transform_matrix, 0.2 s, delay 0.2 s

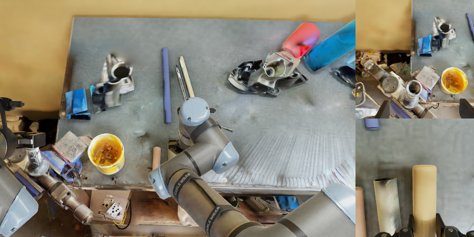R 477 -84 57, 0 0 -100, -1 -100 0, 30. L 377 317 421, 48 2 -88, 2 -100 -1, 88. Camera -7 -52 1349, 43 1 -90, 2 -100 0
right matrix: 1.000 -0.013 -0.001 0.477 -0.013 -1.000 0.002 -0.084 -0.001 -0.002 -1.000 0.057; gripper: 0.030
left matrix: 0.875 0.019 0.483 0.377 0.012 -1.000 0.018 0.317 0.483 -0.010 -0.875 0.421; gripper: 0.088

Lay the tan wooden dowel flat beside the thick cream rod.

right matrix: 1.000 -0.001 -0.004 0.471 -0.001 -1.000 0.000 -0.084 -0.004 0.000 -1.000 0.023; gripper: 0.005
